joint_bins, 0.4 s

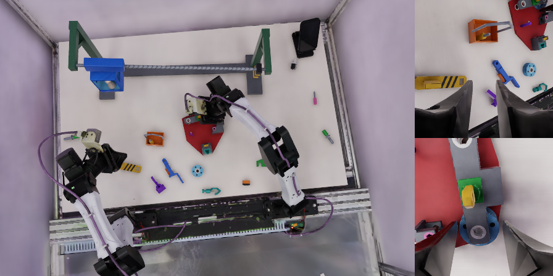R joints 29 127 97 -44 -25 -57, 386 -38 30, 0 50 -87, 100 -1 -1, 57. L joints 26 60 50 -50 45 13, 240 293 184, 62 -48 -61, -18 -86 48, 27. Camera 40 21 1391, 19 -3 -98, -10 -99 1

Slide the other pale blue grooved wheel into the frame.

113 109 129 100 125 112 166 128 128 128 128 128 128 81
